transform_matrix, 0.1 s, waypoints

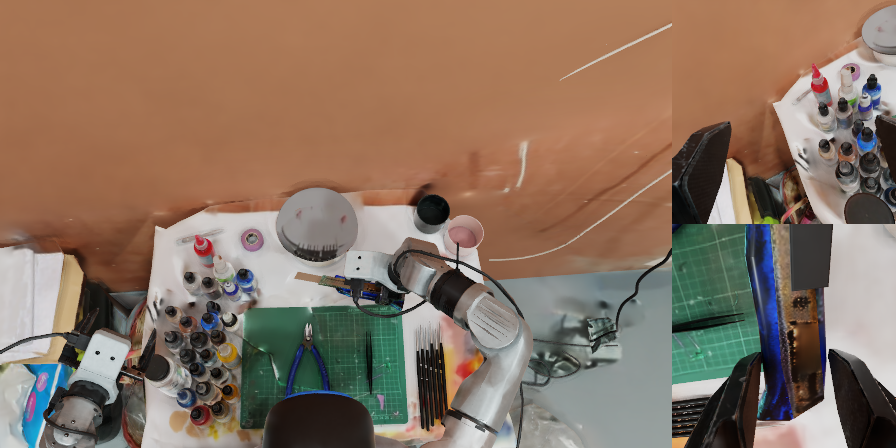R 312 -94 106, -1 26 -97, 98 -18 -6, 35. L 218 293 276, 89 -15 -43, -32 -88 -34, 78. Camera 14 -6 1121, 39 -1 -92, -2 -100 0
right matrix: 0.188 0.982 -0.009 0.312 0.949 -0.180 0.258 -0.094 0.252 -0.057 -0.966 0.106; gripper: 0.035
left matrix: 0.324 -0.317 0.891 0.218 -0.440 -0.885 -0.154 0.293 0.838 -0.342 -0.426 0.276; gripper: 0.078

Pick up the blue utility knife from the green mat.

right matrix: 0.227 0.973 -0.043 0.303 0.913 -0.197 0.358 -0.076 0.340 -0.120 -0.933 0.116; gripper: 0.000
left matrix: 0.263 -0.276 0.924 0.232 -0.507 -0.855 -0.111 0.294 0.821 -0.439 -0.365 0.278
